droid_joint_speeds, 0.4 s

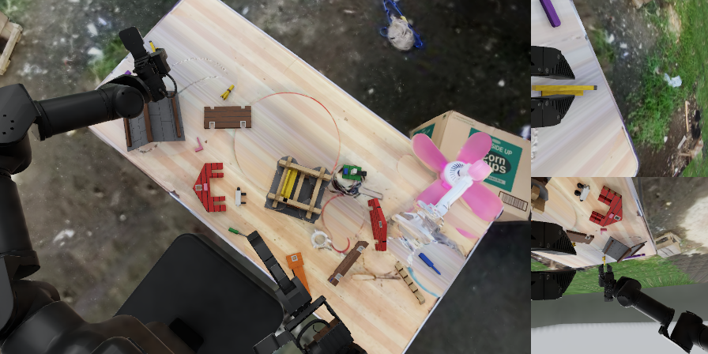R joints -14 -72 35 -136 25 -19 18, 318 1 256, 27 92 -30, 16 26 95, 20. L joints -85 64 -116 -79 135 -17 56, 561 614 62, 34 62 -71, 87 -49 0, 21. Camera 342 -12 985, 14 11 -98, 62 -78 0

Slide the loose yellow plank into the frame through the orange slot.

[0.13, -0.13, -0.03, -0.26, -0.18, 0.34, 0.01, 0.81, 0.00, 0.00, 0.00, 0.00, 0.00, 0.00, 0.00, 0.80]
